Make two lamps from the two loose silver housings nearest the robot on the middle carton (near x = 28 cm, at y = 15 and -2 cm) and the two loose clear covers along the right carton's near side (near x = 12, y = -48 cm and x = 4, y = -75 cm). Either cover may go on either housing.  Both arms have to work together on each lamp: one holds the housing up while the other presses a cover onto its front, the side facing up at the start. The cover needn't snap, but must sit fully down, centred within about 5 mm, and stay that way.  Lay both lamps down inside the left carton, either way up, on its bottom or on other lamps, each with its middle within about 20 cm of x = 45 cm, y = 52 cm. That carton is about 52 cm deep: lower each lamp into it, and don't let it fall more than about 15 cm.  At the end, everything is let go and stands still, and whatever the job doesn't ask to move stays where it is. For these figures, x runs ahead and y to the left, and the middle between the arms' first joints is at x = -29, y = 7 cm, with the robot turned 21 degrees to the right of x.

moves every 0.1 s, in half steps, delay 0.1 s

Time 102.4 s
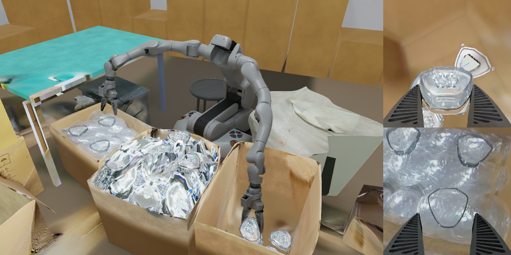C534 R349777702483595474412498548119e436681748 L588841500497592461434527570114e602704593

L512516505501500499490
L511514503
L507512499500502497490
L506510497
L504504499
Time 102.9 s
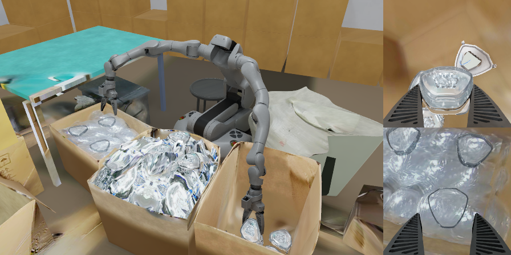C534 R349777702483595474412498547119e436681748 L589844500497592462436527571114e599707593

L504500499
L506500500
L507500499
L510500499
L508500500
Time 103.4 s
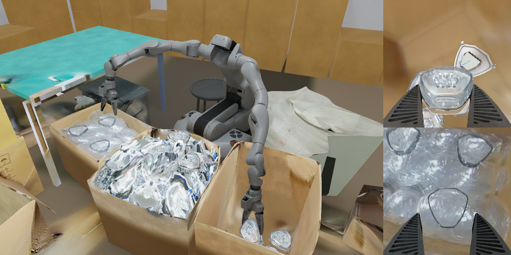C534 R349777702483595474412498547119e436681748 L589845500497592462436527572114e597707593

hold
hold
hold
hold
L503500500500500500514
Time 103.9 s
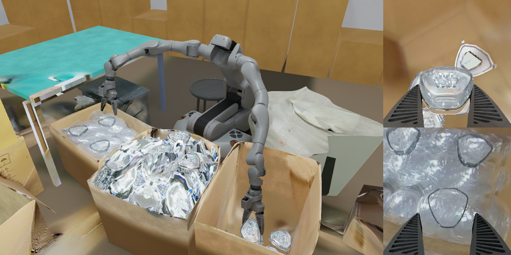C534 R349777702483595474412498547119e436681748 L589844500497592462436528572114e597707593

L500500500501500501507
L497500500501500501507
L494498497
L496498498
hold
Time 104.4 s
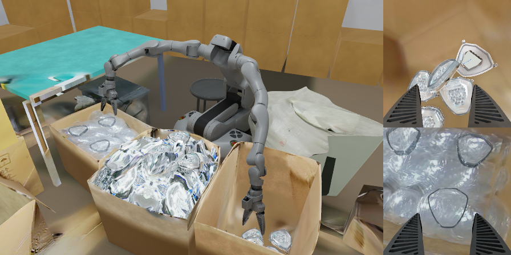C534 R349777702483595474412498547119e436681748 L590845500497593462435527571119e597707593

hold
hold
hold
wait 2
L500488503
L497474506500496503500
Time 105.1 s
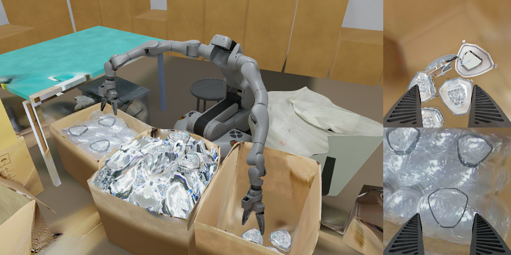C534 R349777702483595474412498547119e436681748 L589844500497592462436527572119e599706593

L496444517501492507500
L500420527502490509500
L504402531504490510500
L507396534504488510500
L505394533504488510500
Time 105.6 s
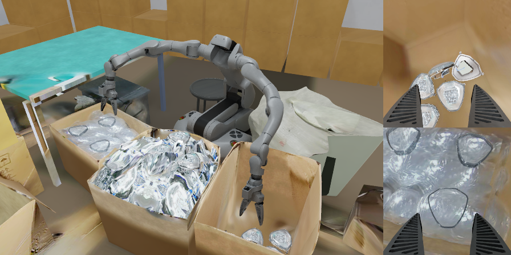C534 R349777702483595474412498547119e436681748 L585825504491592462428520567119e620695595

L502394536504488510500
L501392534504488510500e561438531
L502394536502490509500e551436532
L511418554507490507500
L509414551507490507500
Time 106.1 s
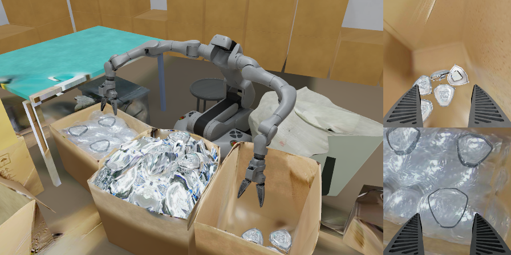C534 R349777702483595474412498547119e436681748 L581794509482590461419509558119e635679602

L514422555508490506500
L512430570511488506500
L508416571511486509500e554538542
L506412570512486511500e546538536
L490420560508492512500
